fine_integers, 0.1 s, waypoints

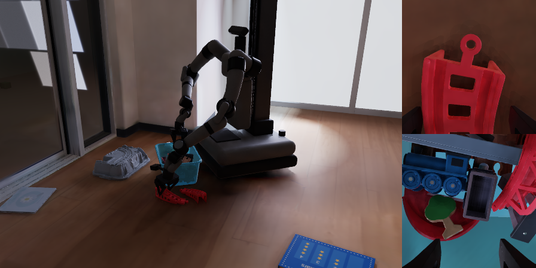R 370 -72 144, 14 18 -97, 99 -4 14, 41. L 534 244 39, 15 -22 -96, -86 -50 -2, 61. Base. Camera 888 1773 908, -32 -88 -34, -94 34 0
36964,-7189,14422,-22132,-21600,-3560,4093,53397,24384,3873,25979,-14989,3672,6132,0,0,0

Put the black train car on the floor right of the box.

37173,-6992,14542,-22159,-21598,-3535,4212,52480,24363,8546,26114,-15126,3675,6181,-3,15,-10
